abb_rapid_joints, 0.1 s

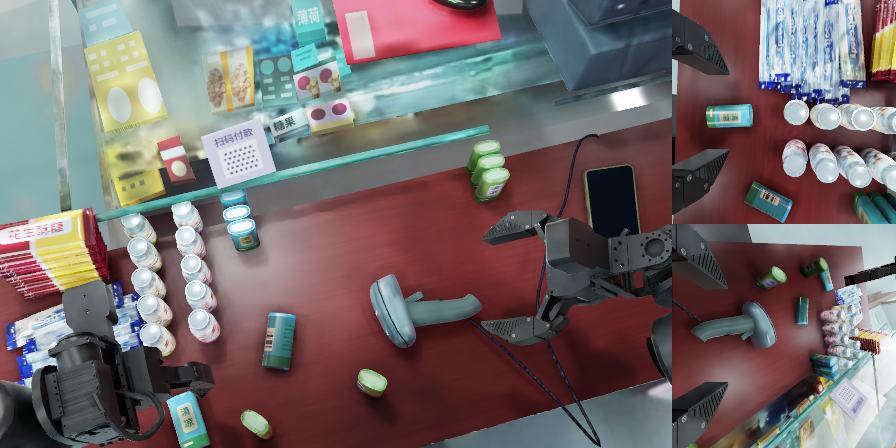R joints 8 -42 -5 -143 2 58 75, 364 -169 131, 23 63 -74, 95 -31 2, 108. L joints -27 71 -33 -121 161 45 89, 321 262 88, -3 -4 -100, 8 -100 4, 91. Camera 161 73 1014, 35 -9 -93, -24 -97 0
T_ROB_R: MoveAbsJ [8.1,-42.0,-4.6,-142.8,1.8,58.0,74.6], vmax, fine, tool0;
T_ROB_R: g_MoveTo 107.8;
T_ROB_L: MoveAbsJ [-26.8,71.3,-33.0,-120.7,161.4,44.7,89.2], vmax, fine, tool0;
T_ROB_L: g_MoveTo 91.4;

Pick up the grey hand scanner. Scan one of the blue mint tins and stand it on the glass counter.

T_ROB_R: MoveAbsJ [6.5,-43.5,-1.3,-142.1,1.6,56.4,75.5], vmax, fine, tool0;
T_ROB_L: MoveAbsJ [-37.7,71.3,-45.4,-118.0,164.8,42.5,90.0], vmax, fine, tool0;
T_ROB_L: g_MoveTo 91.8;
